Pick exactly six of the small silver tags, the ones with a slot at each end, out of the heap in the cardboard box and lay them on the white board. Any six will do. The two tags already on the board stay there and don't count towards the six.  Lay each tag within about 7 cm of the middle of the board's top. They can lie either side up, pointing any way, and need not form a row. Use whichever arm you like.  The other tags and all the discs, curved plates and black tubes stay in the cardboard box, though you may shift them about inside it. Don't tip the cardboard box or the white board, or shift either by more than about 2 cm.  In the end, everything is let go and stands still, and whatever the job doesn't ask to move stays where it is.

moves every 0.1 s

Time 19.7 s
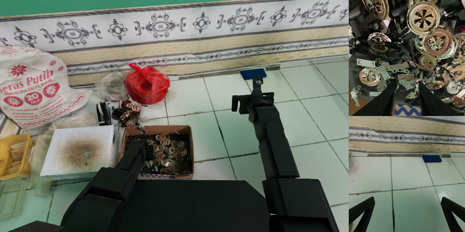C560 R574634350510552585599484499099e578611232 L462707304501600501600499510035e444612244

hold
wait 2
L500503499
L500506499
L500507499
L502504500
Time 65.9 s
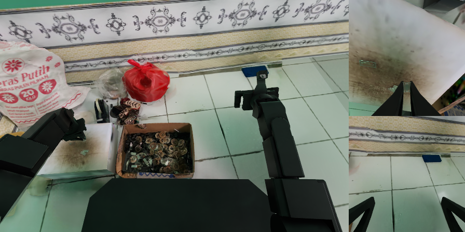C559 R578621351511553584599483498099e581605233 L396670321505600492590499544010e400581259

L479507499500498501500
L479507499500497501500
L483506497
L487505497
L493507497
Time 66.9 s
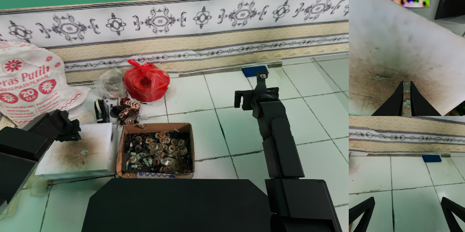C559 R578621351511553584599483498099e581605233 L388675323505600494589498546010e402579266

L500508497
L501505497
L501504496
L501504496
L501504496
L501504496
L501504496
L501503497
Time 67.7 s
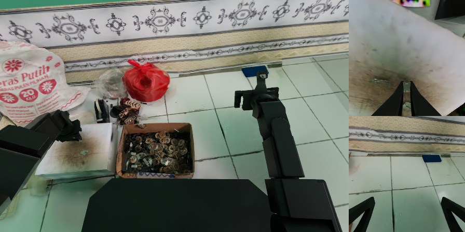C559 R578621351511553584599483498099e581605233 L388676323505600493588498547010e403578268

L500502498
L499502499
L500502499
L500501498
hold
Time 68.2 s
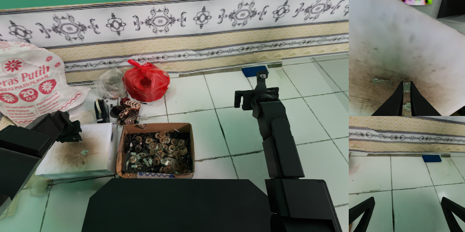C559 R578621351511553584599483498099e581605233 L388676322505600493588499547010e403578268

hold
hold
L500500501500500500514
L500500501500500500512
L499500500500500500507
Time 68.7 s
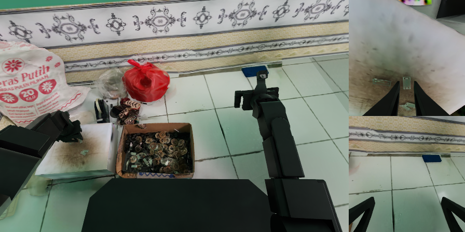C559 R578621351511553584599483498099e581605233 L388676322505600493588499547021e402578267

hold
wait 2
L500490501
L500479501
L512480501
L524485501503500500500
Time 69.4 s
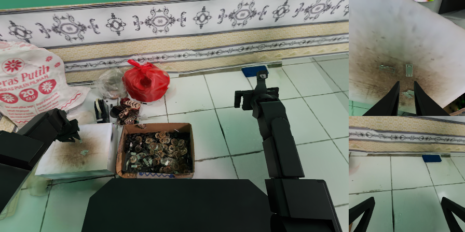C559 R578621351511553584599483498099e581605233 L389670320503599490588502548021e399580261

L539494500503500498500
L543498499502500498500
L544499498502499497500
L542500498502499498500
L540500496501499498500
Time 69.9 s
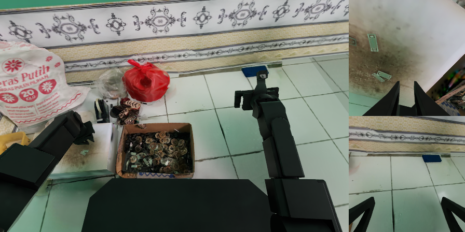C559 R578621351511553584599483498099e581605233 L408670316505600491586501551021e402586253

L541500496500499498500
L541499496500498498500
L542500495
L541501493500499499500
L541502492500498498500
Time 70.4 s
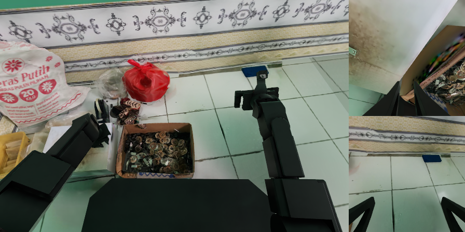C559 R578621351511553584599483498099e581605233 L425669313506599491583500556021e409592250

L542502493500499498500
L541501493500499499500
L541501493500499498500
L541501492500499498500
L540501492499499498500
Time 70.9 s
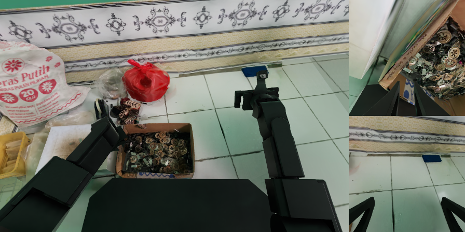C559 R578621351511553584599483498099e581605233 L443669309508599490580500560021e418597248

L541501492499499498500
L540501493
L541502491500499498500e517507503
L536510491e518508502
L531516492
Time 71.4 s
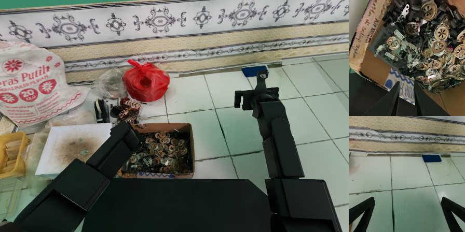C559 R578621351511553584599483498099e581605233 L461670306510599491579498562021e426601248

L519528492
L507540488497499500500
L497530487495497501500
L497527487495497501500
L501527493
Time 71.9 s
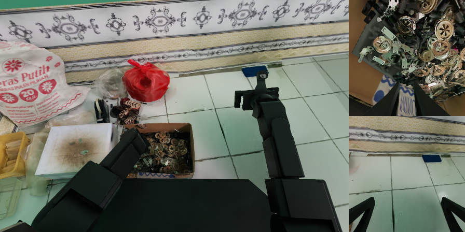C559 R578621351511553584599483498099e581605233 L465682305508599493580498560021e434603248

L503528491496498499500
L500518493496498499500
L498514496497498500500
L499513501
L502513500
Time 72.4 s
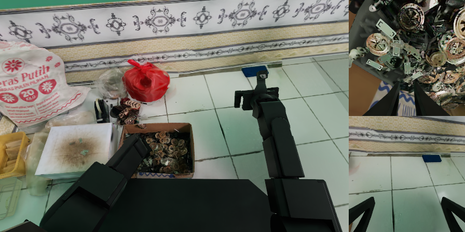C559 R578621351511553584599483498099e581605233 L465690301508599490580499560021e437604248

L501511500
L501509501
L500509502
L501509502
L501509501
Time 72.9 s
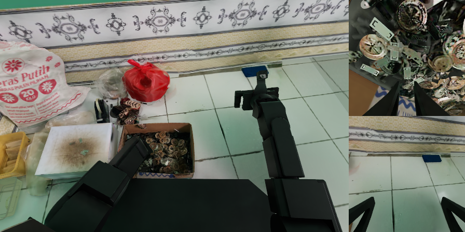C559 R578621351511553584599483498099e581605233 L466694301508599490580499560021e439604249

L501506501
L501503501
L501501503
L501501503
L501501503
L501501503
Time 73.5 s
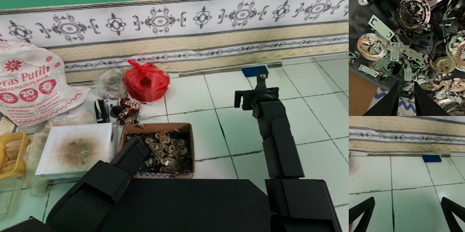C559 R578621351511553584599483498099e581605233 L466695301509599489579500561021e439604250

L500501503
hold
hold
hold
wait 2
L500504500
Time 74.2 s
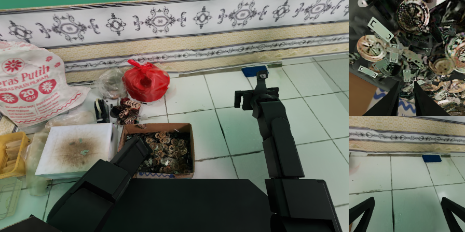C559 R578621351511553584599483498099e581605233 L466695301509599489579500562021e440604251

L500507500
L500507499
L500505498
L499502499
hold
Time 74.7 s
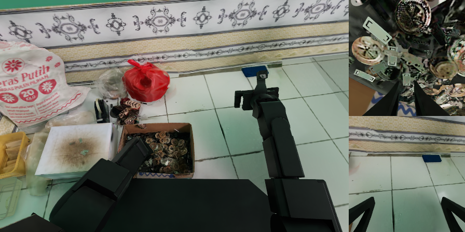C559 R578621351511553584599483498099e581605233 L466697301509599489579500562021e441604252

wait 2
L500504500
L500507499
L500507497
L501505497
L500503498
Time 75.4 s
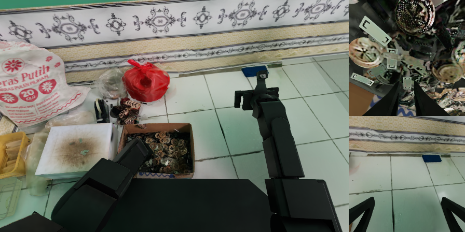C559 R578621351511553584599483498099e581605233 L466699301509599489579500562021e441604252

hold
hold
hold
L501501500500500500495
L501501500500500500495
L501501500500500500495
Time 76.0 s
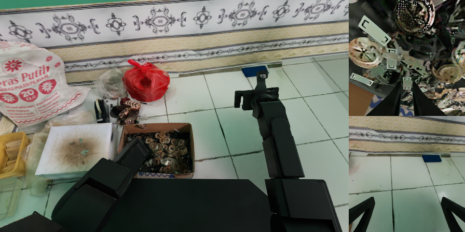C559 R578621351511553584599483498099e581605233 L466699301509599489579500562016e442604252

L500501500500500500495
L500501500500500500495
L500500500500500500495
L500500500500500500495
L500501500501500500495
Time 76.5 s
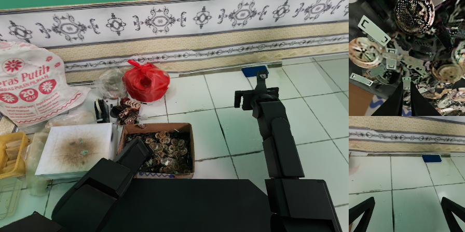C559 R578621351511553584599483498099e581605233 L466699301509599489579500562010e442604252

L500501500501500500495
L500500500500500500495
L500501499500500500509
hold
hold
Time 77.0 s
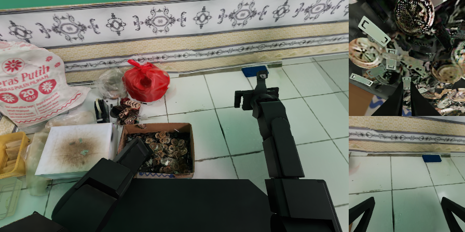C559 R578621351511553584599483498099e581605233 L466699301509599489579500562010e442604252

hold
L498496502
L497492504
L494485509
L490481511
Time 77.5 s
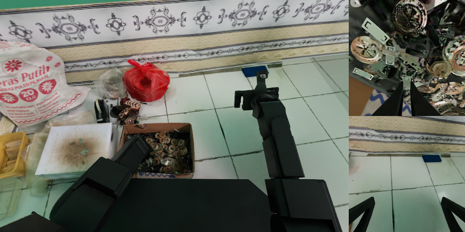C559 R578621351511553584599483498099e581605233 L466694303511599488577499563010e440603252

L486475513
L487471513
L485466517502502501500
L484462519502502501500
L482459523503502502500
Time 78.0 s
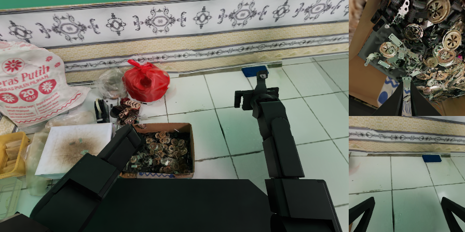C559 R578621351511553584599483498099e581605233 L459680307511598486577501564010e431601253

L481458526504503502500
L475469522505505501500
L468482513504506501500
L462494500501505502500
L462498498501506501500
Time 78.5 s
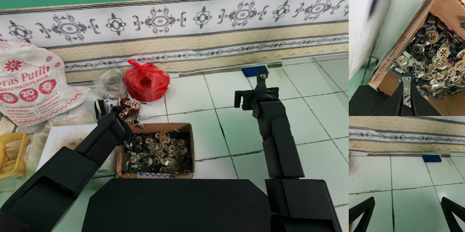C559 R578621351511553584599483498099e581605233 L445669315509599490582498557010e418595254

L464500495500507500500
L462501492499507501500
L460502492499507501500
L459503492499507502500
L457504490498507502500
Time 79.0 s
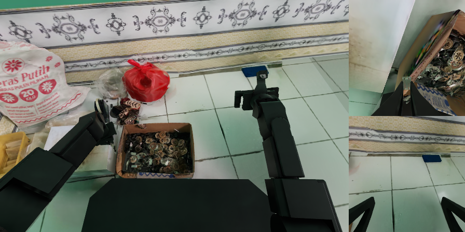C559 R578621351511553584599483498099e581605233 L429667315508599490590497543010e407590252

L457506487497507502500
L455506487497507502500
L456506488497508502500
L455505489498507503500
L456504490498507502500
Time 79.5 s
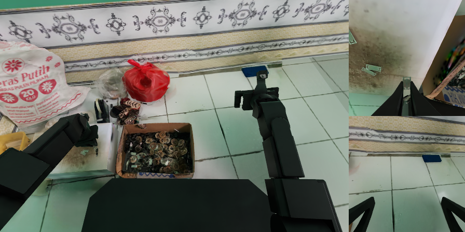C559 R578621351511553584599483498099e581605233 L411668312507599489596497528010e397583251

L457504490498507502500
L455504491498506503500
L456502494498506502500
L456501495498506502500
L455501494498505503500
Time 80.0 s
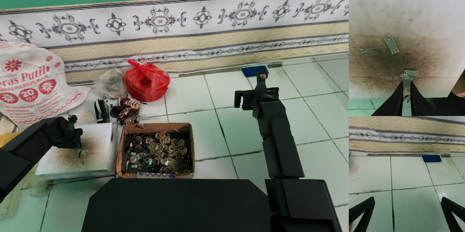C559 R578621351511553584599483498099e581605233 L393669310505599488599497513010e392577252

L458501493498503503500
L468501493498501503500
L474505494498501502500
L478508496
L478508496498500503500
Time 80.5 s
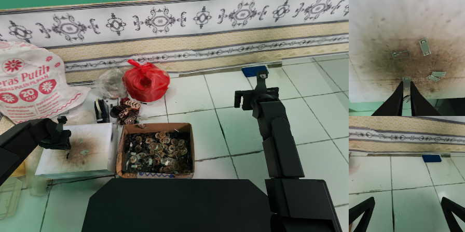C559 R578621351511553584599483498099e581605233 L382670310504599488600497509010e390573255

L483508495498501503500
L492507495
L495508496
L497508498
L498509498
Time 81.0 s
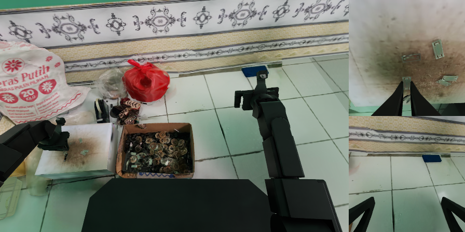C559 R578621351511553584599483498099e581605233 L379673309503599488600498508010e392573259

L497508498
L496507497
L496508497
L497506497
L497503497
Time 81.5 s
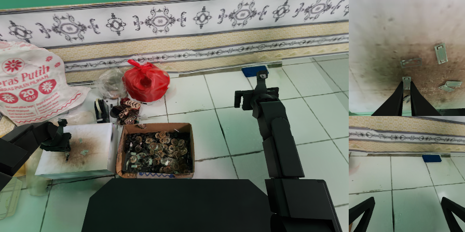C559 R578621351511553584599483498099e581605233 L379676309503599487600498509010e394574261

L497501498
L496501498
L497501498
L496501498
L498501499
L498501499
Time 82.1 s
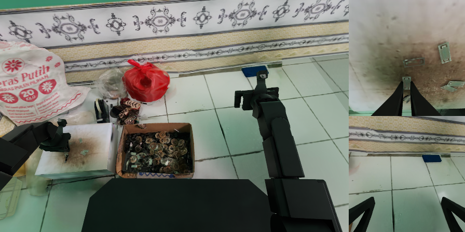C559 R578621351511553584599483498099e581605233 L378676309502599487600500508010e394574261

hold
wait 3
L504494501500501500500
L507488501500502500500
L521486505502507499500
L529488504502508499500
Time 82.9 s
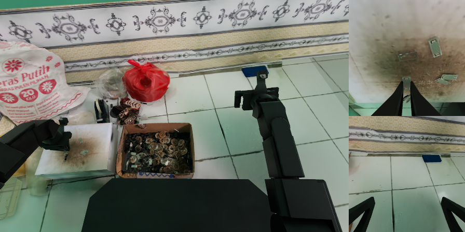C559 R578621351511553584599483498099e581605233 L381672309498599484600502504010e392574258

L539492507502511498500
L542493509502512498500
L540495506502513500500
L542499502501514500500
L545501500500514499500
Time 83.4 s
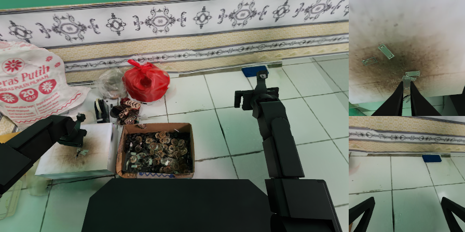C559 R578621351511553584599483498099e581605233 L396669312495599487599504488010e392575255

L546501503500515499500
L544501503501515499500
L543500503501515499500
L542499504501515500500
L543500504501515500500
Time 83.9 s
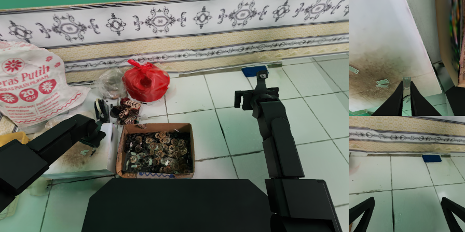C559 R578621351511553584599483498099e581605233 L414670312489599488593506464010e396578257

L545499506501515499500
L544496509502516499500
L543496510502516499500
L542497508502515499500
L542497507502515499500
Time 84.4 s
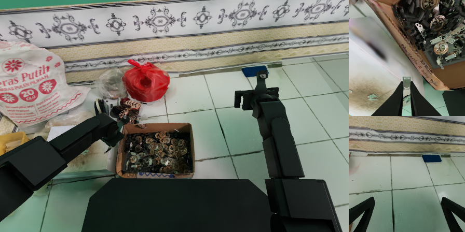C559 R578621351511553584599483498099e581605233 L434670315484599493579508440010e403582263

L543497505502515499500
L542499506502515499500
L543500506501515499500
L541502507502514500500
L539505506502513500500
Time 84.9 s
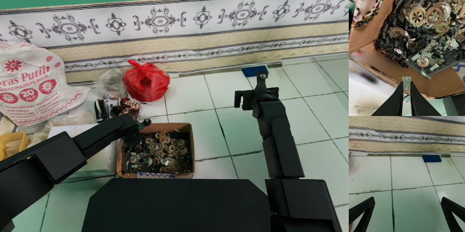C559 R578621351511553584599483498099e581605233 L453671317482598500561511421010e412585269

L536510503501513500500
L531514503500512500500
L527519503500511501500
L524523504501510501500
L519528501500509501500
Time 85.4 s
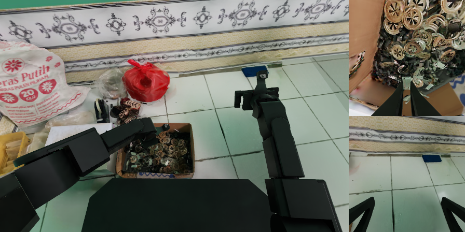C559 R578621351511553584599483498099e581605233 L470678320484598507542513410010e425587276

L511530499499507502500
L503521499499504502500
L497518499499502502500
L498517501500503501500
L497518500500502502500
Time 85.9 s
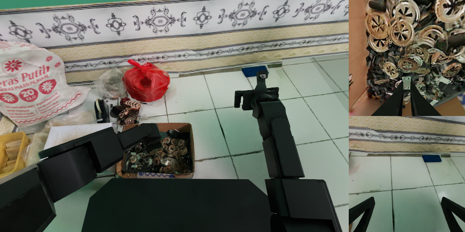C559 R578621351511553584599483498099e581605233 L473688320484598509534514407010e435588279

L500515499500502501500
L499512498
L497509499
L497509500
L498508500
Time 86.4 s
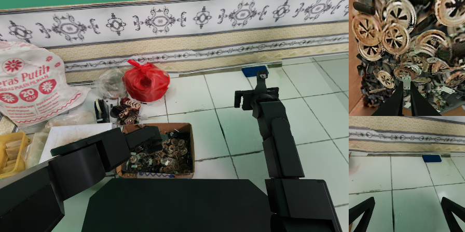C559 R578621351511553584599483498099e581605233 L473693320483598509532514406010e441589280

L498508500
L499508500
L498505499
L498502499
L498501500
